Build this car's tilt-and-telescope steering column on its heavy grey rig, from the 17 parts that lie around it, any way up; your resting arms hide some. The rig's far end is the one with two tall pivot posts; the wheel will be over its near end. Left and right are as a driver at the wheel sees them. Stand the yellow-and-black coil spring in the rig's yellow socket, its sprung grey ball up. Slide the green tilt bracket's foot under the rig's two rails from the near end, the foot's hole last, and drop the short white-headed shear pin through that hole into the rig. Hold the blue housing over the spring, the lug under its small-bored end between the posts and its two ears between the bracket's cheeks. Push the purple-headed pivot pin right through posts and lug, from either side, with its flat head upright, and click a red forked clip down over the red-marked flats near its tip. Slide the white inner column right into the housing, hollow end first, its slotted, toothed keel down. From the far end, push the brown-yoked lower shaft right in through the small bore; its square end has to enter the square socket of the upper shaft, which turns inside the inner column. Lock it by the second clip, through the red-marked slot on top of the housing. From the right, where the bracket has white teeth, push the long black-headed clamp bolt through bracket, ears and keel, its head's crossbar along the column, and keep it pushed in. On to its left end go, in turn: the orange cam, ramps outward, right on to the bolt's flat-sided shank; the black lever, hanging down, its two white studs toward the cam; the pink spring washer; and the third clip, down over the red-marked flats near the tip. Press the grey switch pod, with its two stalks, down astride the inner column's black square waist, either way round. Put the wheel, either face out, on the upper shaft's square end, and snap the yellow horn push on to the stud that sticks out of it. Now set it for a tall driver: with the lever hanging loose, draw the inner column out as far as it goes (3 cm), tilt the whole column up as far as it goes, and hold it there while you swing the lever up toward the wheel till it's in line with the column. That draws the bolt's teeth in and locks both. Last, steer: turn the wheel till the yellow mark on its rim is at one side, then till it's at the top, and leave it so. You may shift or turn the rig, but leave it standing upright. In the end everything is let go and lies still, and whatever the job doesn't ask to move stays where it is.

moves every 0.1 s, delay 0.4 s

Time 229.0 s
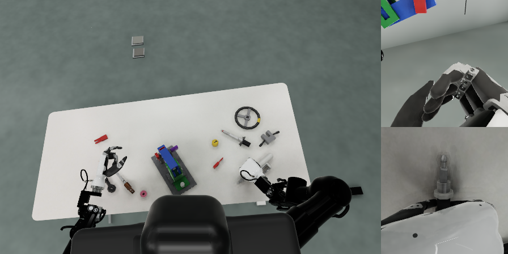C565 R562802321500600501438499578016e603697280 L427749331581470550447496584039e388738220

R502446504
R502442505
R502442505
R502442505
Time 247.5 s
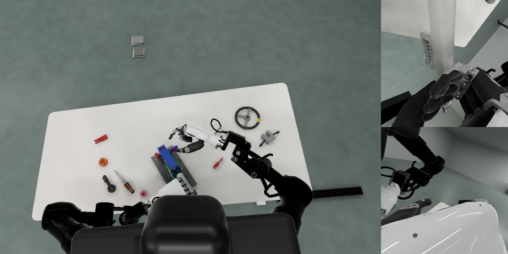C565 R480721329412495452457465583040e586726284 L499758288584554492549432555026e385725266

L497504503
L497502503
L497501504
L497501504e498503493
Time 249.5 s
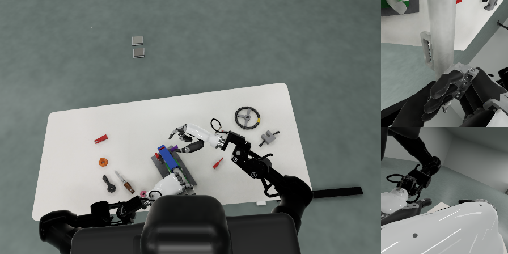C565 R480721329412495452457465583040e586726284 L495760294584554492549433556026e383728259

L498502502
L497503503
L497503504
L496503505
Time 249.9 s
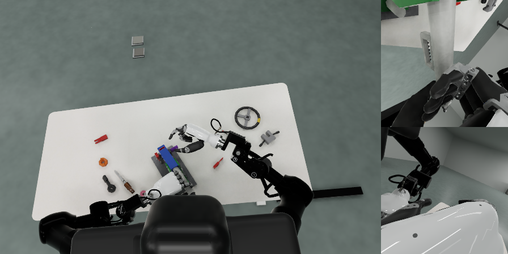C565 R480721329412495452457465583040e586726284 L494760296584554492548432555026e383728258

L496503504e500503494
L496503504e500504493
L497504501
L497503503
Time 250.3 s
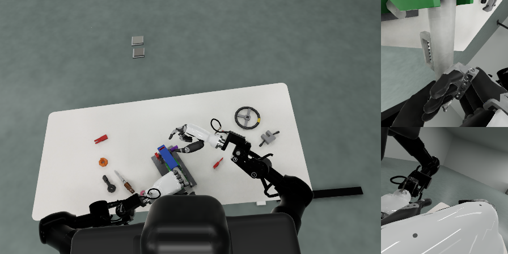C565 R480721329412495452457465583040e586726284 L494760296584553492548432555026e383728258

L498502503
L497502503
L497502503
L497503504e500504495
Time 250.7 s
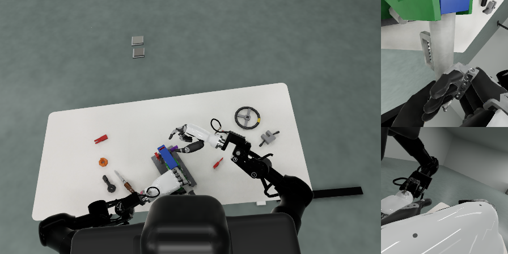C565 R480721329412495452457465583040e586726284 L493761298584554492548432555026e383729257

L497503504e501504494
L498504501
L498502502
L498502503
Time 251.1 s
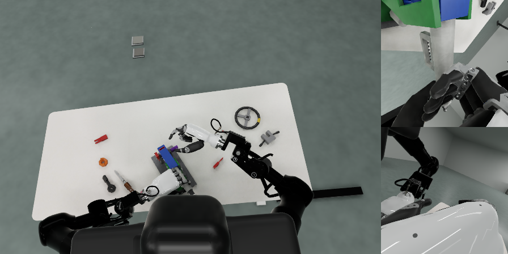C565 R480721329412495452457465583041e586726284 L492761300584554493549432555026e383729256

L497502504
L497502504
L497502503e501504495
L498502503e501505494
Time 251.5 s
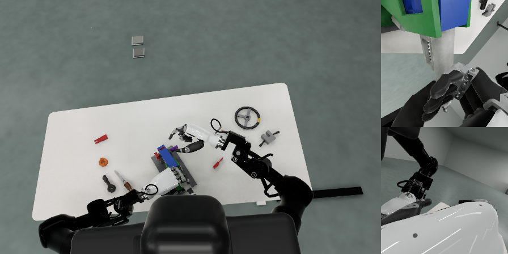C565 R480721329412495452457465583041e586726284 L491762300584554492548432555026e383730255

L498504501
L498502502
L498502502
L498502503
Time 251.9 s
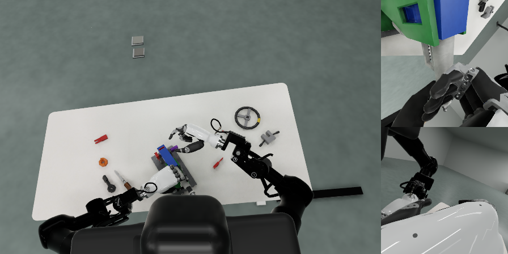C565 R480721329412495452457465583041e586726284 L490763302584554492549432555026e383730255

L498502503
L498502503e501504495
L498502503e502505495
L499503501
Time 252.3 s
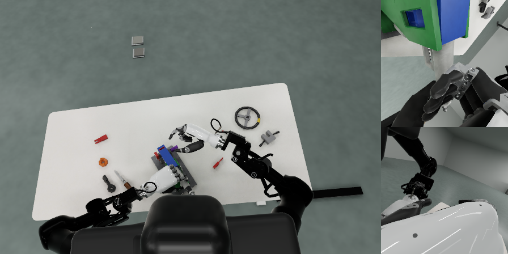C565 R480721329412495452457465583041e586726284 L490763303584554492548432555026e383731254

L499502502
L498501502
L498502502
L497502503
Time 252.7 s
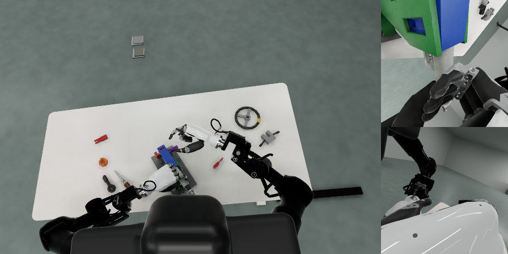C565 R480721329412495452457465583041e586726284 L489764304584554492549432555026e383732253

L497502504
L497502504e502504496
L497502504e502505495
L498503502
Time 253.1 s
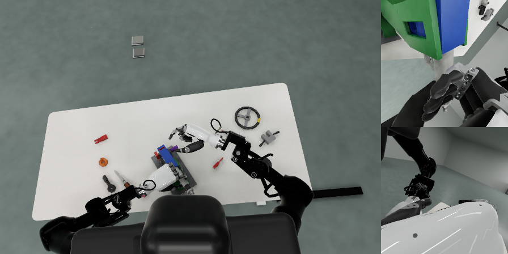C565 R480721329412495452457465583041e586726284 L488764305584554492548432555026e384732253

L498503502
L498502503
L498502503
L498502503
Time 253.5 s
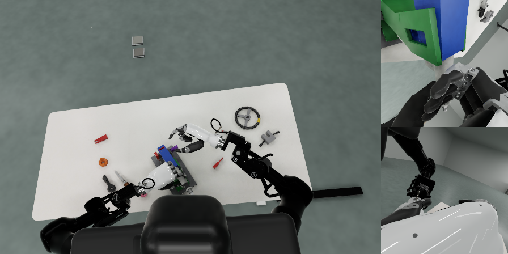C565 R480721329412495452457465583041e586726284 L487764306584554492549432555026e384733253

L498502503
L497502504
L497502504e502505496
L497502504e503505495
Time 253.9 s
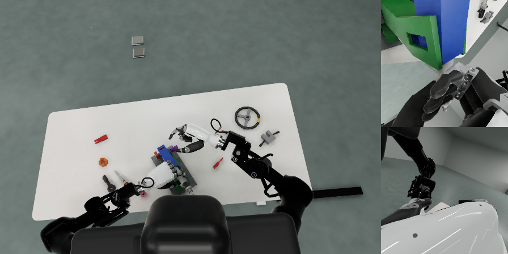C565 R480721329412495452457465583041e586726284 L487765307584554492548432555026e384733253

L499503501
L498502502
L498502503
L498502503
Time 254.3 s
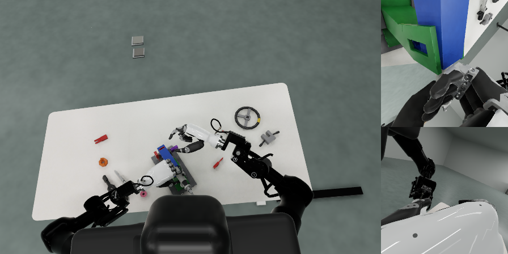C565 R480721329412495452457465583041e586726284 L486765309584554492549432555026e385733253

L498502503
L498502503
L497502503
L497502503e503505496
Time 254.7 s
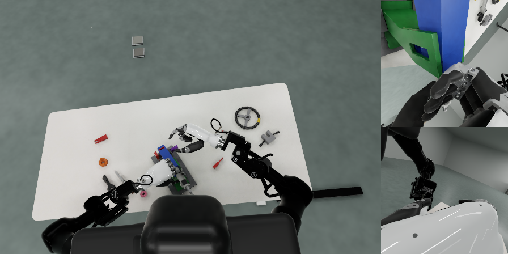C565 R480721329412495452457465583041e586726284 L485766310584554492548432555026e385734252

L498503504e503505496
L499503502
L498502502
L498502503
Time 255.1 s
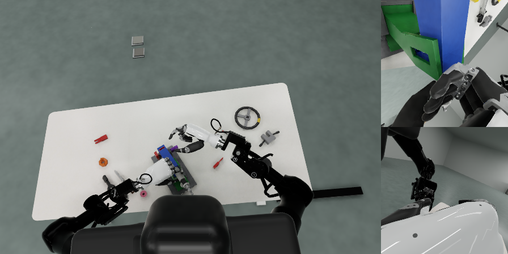C565 R480721329412495452457465583041e586726284 L484766312584554492549432555026e385734253

L498502503
L498502503
L497502503
L497502503
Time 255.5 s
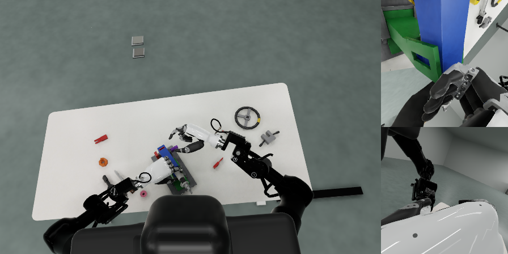C565 R480721329412495452457465583041e586726284 L484767313584554492548432555026e386735252

L498502503e503505497
L498502503e504506497
L499503502
L498502502
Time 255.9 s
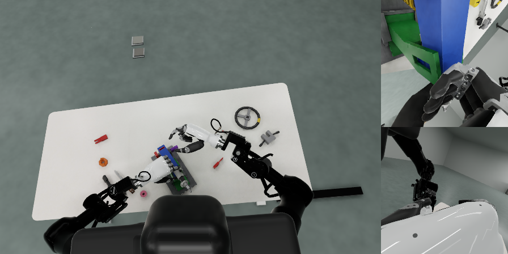C565 R480721329412495452457465583041e586726284 L483767314584554492548432555026e386736252

L498502502
L498502502
L498502503
L498502503
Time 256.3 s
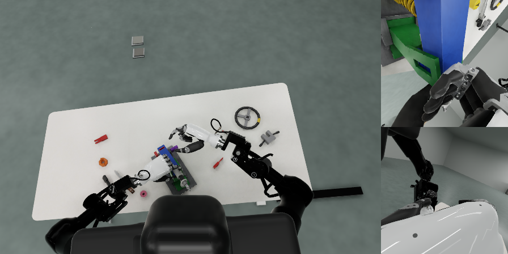C565 R480721329412495452457465583041e586726284 L482768315584554492548432555026e387737252

L499502502
L499501501
hold
hold
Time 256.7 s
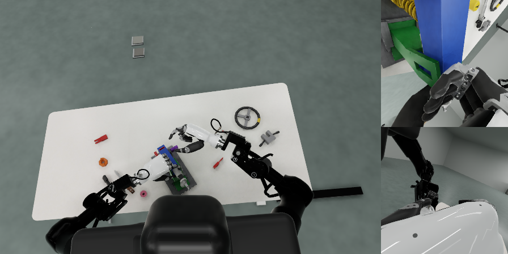C565 R480721329412495452457465583041e586726284 L481768316584554492548432555026e387737252

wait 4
L499501501500500500528
L499501501500500500528
L500501501500500501519
L501500499500500500506
hold
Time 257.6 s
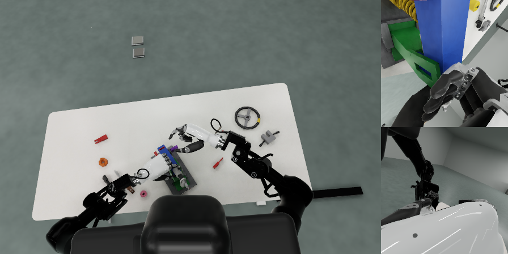C565 R480721329412495452457465583041e586726284 L481768316584554492549432555027e387737253

hold
hold
L494494495
L488488491
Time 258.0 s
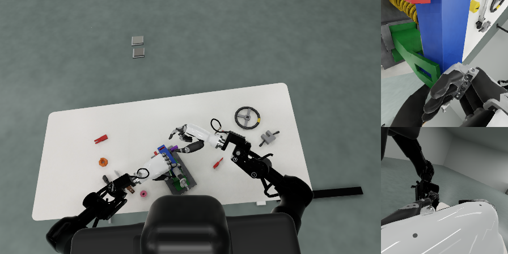C565 R480721329412495452457465583041e586726284 L481769317584554492549432555044e387736252

L480483489
L476480488
L474478492
L474477495
L484487498
L494498499
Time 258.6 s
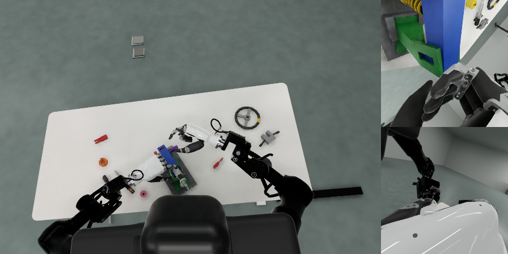C565 R480721329412495452457465583041e586726284 L475761313585553493548432555044e382731249

hold
hold
L491516499498501507500e498495502
L465552501492503523500e494484508
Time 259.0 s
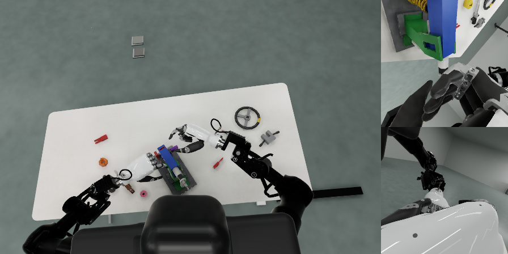C565 R480721329412495452457465583041e586726284 L468755312584554493548432556044e377724246

L425582505485502539500e491473513
L388581508483497546500e490466513
L377557507484493542500e491466509
L408526506490493528500e495476505
L460504507498497511500e498489502
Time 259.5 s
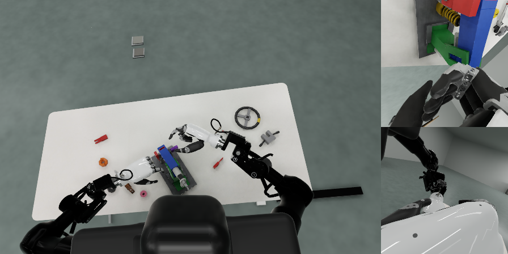C565 R480721329412495452457465583041e586726284 L454777311563575480568459561044e375719248

L492499503
hold
hold
hold
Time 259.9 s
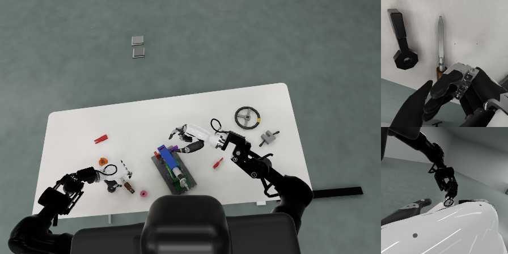C565 R480721330412495452457465583041e586726284 L418793313530591470572499569044e373710251

L501505499
L503511497
L505514495
L506514495
L506513495
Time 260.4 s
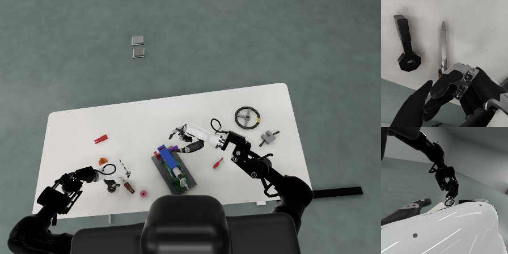C565 R480721330412495452457465583041e586726284 L418793313529591471572499569044e373710251

L506511496
L505510496e501500505
L503507498499499500480e501498506
L501499506501499500480
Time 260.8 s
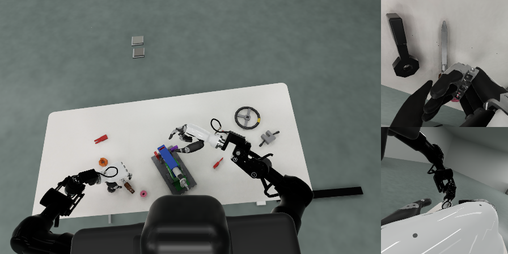C565 R480721330412495452457465583041e586726284 L420798311529591471572499569044e374712251

L501499503501500500465
L501500501500500500475
L501500501500500500483
L501500501500500500483
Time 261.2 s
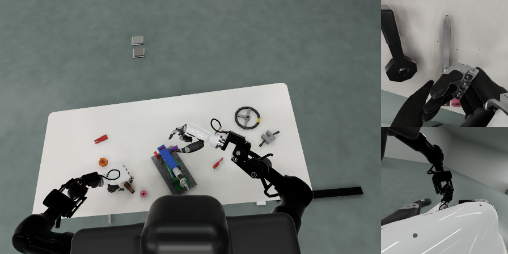C565 R480721330412495452457465583041e586726284 L420801310529591470572500570029e374712252

L501500500500500500483
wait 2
L500488500
L500475500
L498463495
L497458488
L495456483
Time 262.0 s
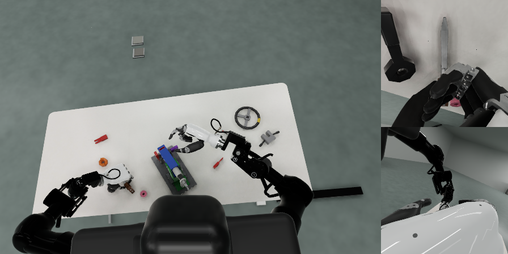C565 R480721330412495452457465583041e586726284 L421800309529591470572500569021e373710252

L494456481
L494457479
L494457478
L494458479
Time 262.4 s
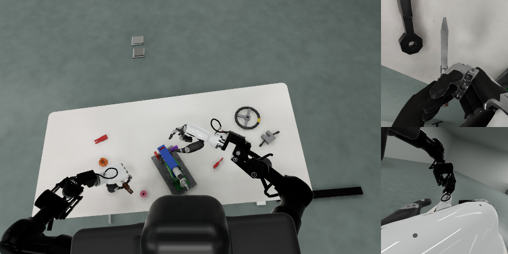C565 R480721330412495452457465583041e586726284 L422784305530590470572499569021e371700246

L494459480
L495476488
L495493497
L498499499
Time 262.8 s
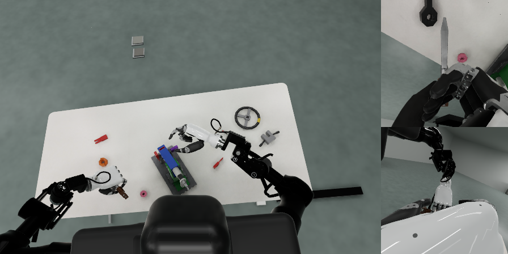C565 R480721330412495452457465583041e586726284 L421766297530590470572499569021e370687236

hold
hold
hold
hold
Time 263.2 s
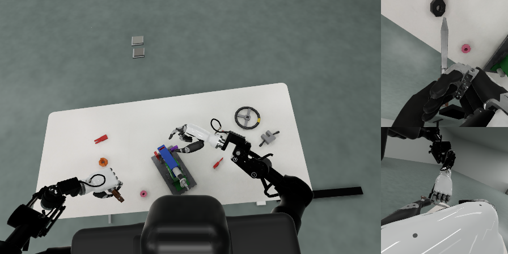C565 R480721330412495452457465583041e586726284 L420760294529591470572499570021e372681230

L500499500e500500500
L502499501500499498490e500501501
L505499503500498497490e499502502
L506497505499497496490e499503503
L509496506499496494490e499504504
L511496507499495493490e498505504
L512496509498494492490e498506506
L513495510497493490490e498507507
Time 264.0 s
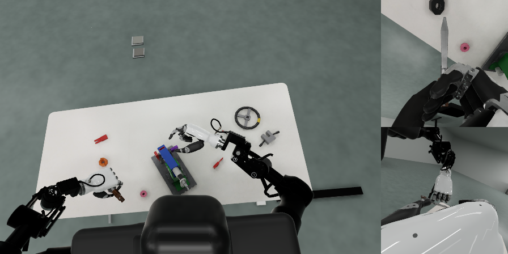C565 R480721330412495452457465583041e586726284 L422759294534589470570497572021e372681230

L514494511497493489490e498508507
L515493512496492489490e498509507
L516494513495491487490e498509507
L516494512494490486490e498510508
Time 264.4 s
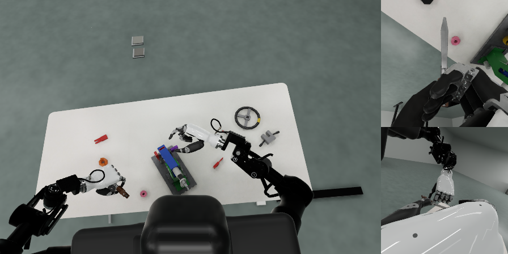C565 R480721330412495452457465583041e586726284 L427757298547583471562491578021e371683232

L515491515494489486490e498510508
L515492515493489485490e498511508
L514492517492489484490e498513509
L513491518491488483490e499514509
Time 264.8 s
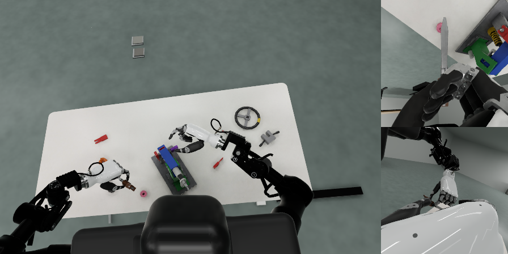C565 R480721330412495452457465583041e586726284 L433753303566571474549486586021e370687235

L512491518490487482490e499514508
L511492518489487481490e499514509
L509493519488488481490e500515509
L508493520487488481490e500516509
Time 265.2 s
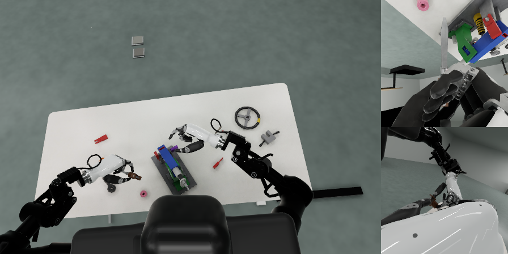C565 R480721330412495452457465583041e586726284 L439748311584550480530487595021e370691238

L507494520486487480490e501517508
L505496520485487479490e501518508
L504498519485488479490e502518508
L503499519484489478490e503519507
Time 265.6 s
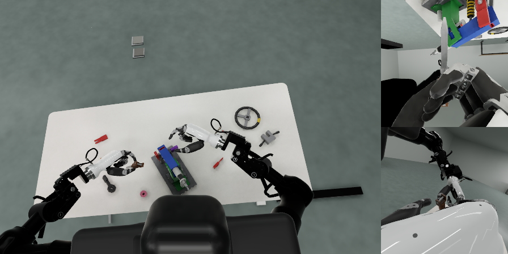C565 R480721330412495452457465583041e586726284 L442743319597522492508499600021e370697241

L502500519483489477490e503519507
L501503518482489477490e504519506
L500504517482490477490e504519505
L499505516482490476490e505520505
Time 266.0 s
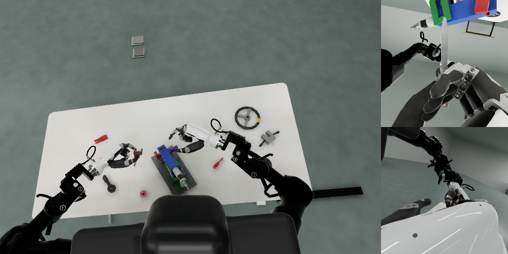C565 R480721330412495452457465583041e586726284 L443741328599490510493522597021e371703244

L499507515482490475490e506520504
L500509514482491474490e506520504
L499510513482492474490e507520504
L499510512482493474490e508520502
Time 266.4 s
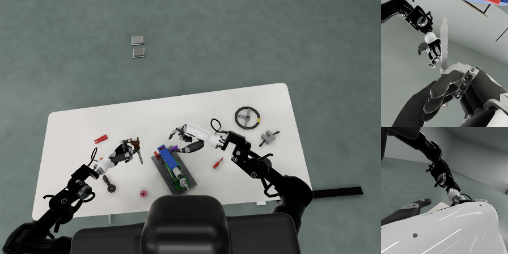C565 R480721330412495452457465583041e586726284 L442741336587463532490551586021e372711246

L498511511482493474490e508520502
L499513510483493473490e509520501
L498513510484493473490e510520501
L498514509484493473490e510519501
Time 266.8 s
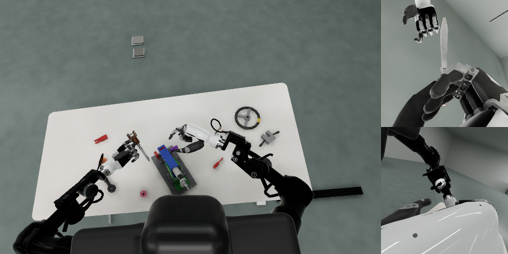C565 R480721330412495452457465583041e586726284 L441744342566447553501571570021e374717247

L498514507485493472490e510518500
L498514507486494472490e511518499
L497515507487494473490e511518499
L496515505488493473490e511517498
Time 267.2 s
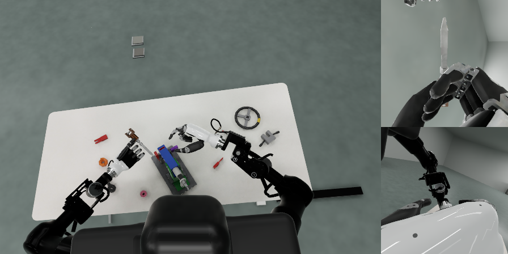C565 R480721330412495452457465583041e586726284 L438749348533443576528582549021e378726248

L496515504488493474490e511516497
L495516504489493474490e512516497
L495518503490493475490e512515497
L494518503491493475490e512514497
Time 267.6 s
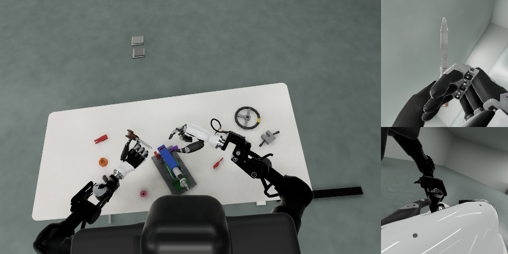C565 R480721330412495452457465583041e586726284 L436755351502453588556574538021e382732247

L494517502491493476490e511513497
L494517501492492477490e511512496
L494518500492492478490e511512496
L493518499493492480490e511511496
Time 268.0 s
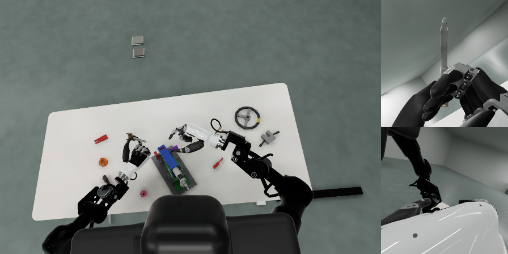C565 R480721330412495452457465583041e586726284 L432761353478472593576554535021e387738246

L494519498494493481490e510510496
L494518498494493482490e510509496
L494517498494492483490e510508496
L495517497495493485490e509508497
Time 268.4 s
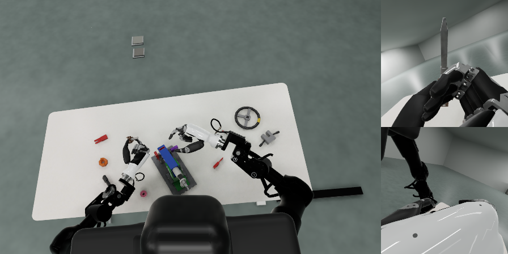C565 R480721330412495452457465583041e586726284 L429768353461493592586533539021e391743245

L496516496496494486490e509507497
L496515496496494488490e508506497
L496513496497494489490e507505498
L497511497498495491490e506505498
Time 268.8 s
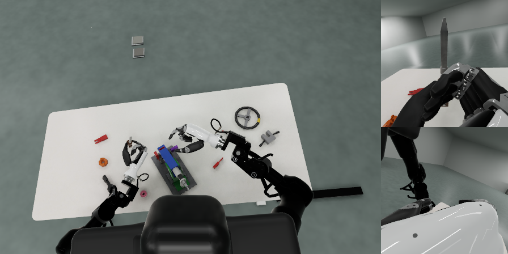C565 R480721330412495452457465583041e586726284 L426776352452512587587515547021e394746244

L498510497498496493490e506504498
L498508497498497494490e504503498
L499505498499497495490e503502499
L500503499499498497490e502502499
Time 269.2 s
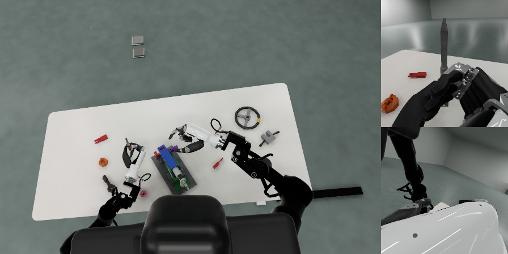C565 R480721330412495452457465583042e586726284 L423781351447524582585504553021e397748243

L501501500e501501499
L501501500
hold
hold
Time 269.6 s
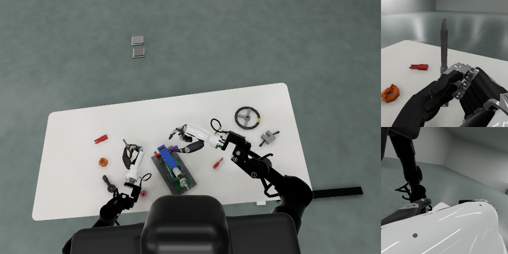C565 R480721330412495452457465583042e586726284 L423783350446529579582500557021e398749242

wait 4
L500501500
L500503500
L500504500
L500503500
L501503500
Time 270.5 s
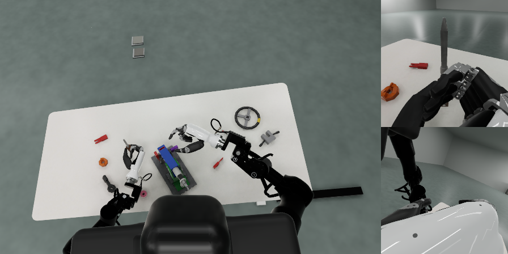C565 R480721330412495452457465583042e586726284 L423784350446530579582500557021e398749242

L501504500
L501504500
L501503500
L501503501
